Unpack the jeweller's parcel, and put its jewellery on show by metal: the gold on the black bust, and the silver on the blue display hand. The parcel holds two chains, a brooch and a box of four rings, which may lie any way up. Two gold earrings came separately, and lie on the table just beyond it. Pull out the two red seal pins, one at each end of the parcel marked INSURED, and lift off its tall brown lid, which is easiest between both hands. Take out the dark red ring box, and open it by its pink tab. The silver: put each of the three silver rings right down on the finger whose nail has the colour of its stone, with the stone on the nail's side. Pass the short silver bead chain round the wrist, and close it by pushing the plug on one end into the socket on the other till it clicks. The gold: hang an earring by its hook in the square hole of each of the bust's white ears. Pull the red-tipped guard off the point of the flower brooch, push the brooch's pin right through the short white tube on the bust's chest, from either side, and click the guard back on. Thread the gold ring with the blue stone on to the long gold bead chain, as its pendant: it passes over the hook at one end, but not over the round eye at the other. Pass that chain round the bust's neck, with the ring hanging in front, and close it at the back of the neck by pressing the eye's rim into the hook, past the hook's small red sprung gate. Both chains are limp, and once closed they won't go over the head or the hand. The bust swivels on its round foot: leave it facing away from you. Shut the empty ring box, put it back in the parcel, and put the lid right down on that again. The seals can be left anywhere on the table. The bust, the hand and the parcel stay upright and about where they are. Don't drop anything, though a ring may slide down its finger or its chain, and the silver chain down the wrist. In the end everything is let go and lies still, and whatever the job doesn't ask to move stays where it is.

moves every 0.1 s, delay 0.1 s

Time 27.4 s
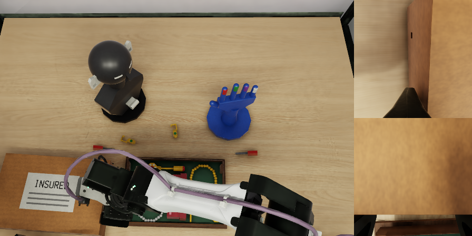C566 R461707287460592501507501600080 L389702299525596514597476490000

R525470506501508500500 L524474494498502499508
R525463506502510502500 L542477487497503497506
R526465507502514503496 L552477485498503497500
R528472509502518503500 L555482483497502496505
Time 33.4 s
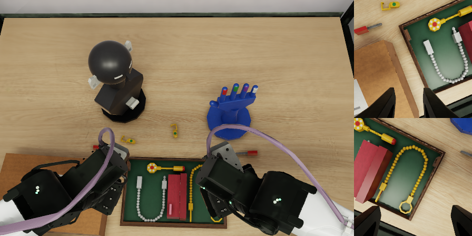C566 R527680292485593532590500543071 L466680293515593533590501457035

R500498504496485503500 L537517491507489496513
R499499503495482503500 L541520493509485495516
R497499500495479503500 L538522498510481494515
R496499499495478503500 L536521500511479494511
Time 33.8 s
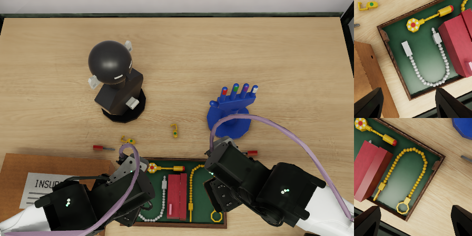C566 R528680294480594527586504551071 L479685288515592537591501459063

R495499499495477503500 L537520500511479493505
R495498499495477504500 L538519499512480492505
R494497499495477504500 L539515500513480491500
R495499499494477504500 L541509501513481489500
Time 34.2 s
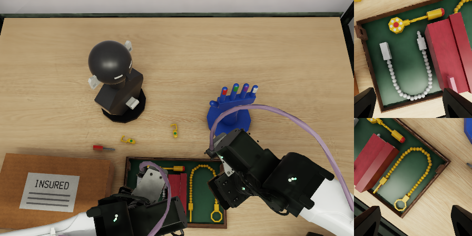C566 R529679296473594520576508564071 L490694285510589544596503472068

R495501498494479503500 L539505502513482489500
R496502496494481502500 L533503503512484490500
R497502494494483501500 L526502503511486492500
R497501493494485501500 L520501503510488493500
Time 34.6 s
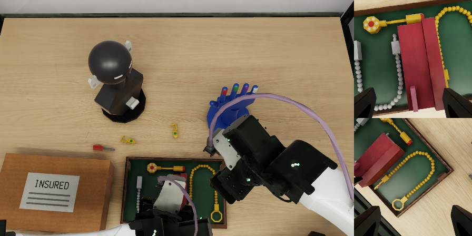C566 R528679297468594514566512574071 L501697284510585552599499483068

R498502493495489501500 L512498504508491494500
R499502494493484501500 L506496505507493496500
R500501496492480502500 L501495506506495497500
R501501498490475503500 L501495505506497498500
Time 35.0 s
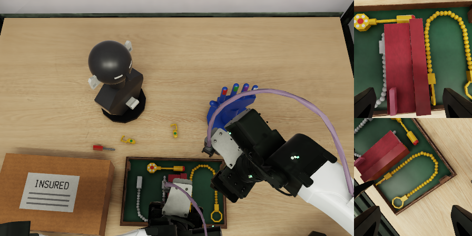C566 R528678298466594508558514580071 L505697283510583555599496488068

R501501497490471504500 L499496504505497499500
R500500493489469505500 L499497504505498499500
R499499491489468506500 L499498504504498499500
R499498490488468506500 L499499502503499500500
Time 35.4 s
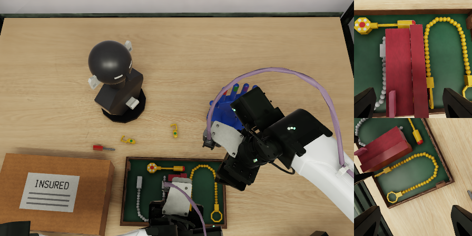C566 R529678302464593495539520590071 L505697285510581557599495490068

R500498490488468506500
R500498487489476505500
R500499485491483504500 L498501500
R500499482492490504500 L498501500
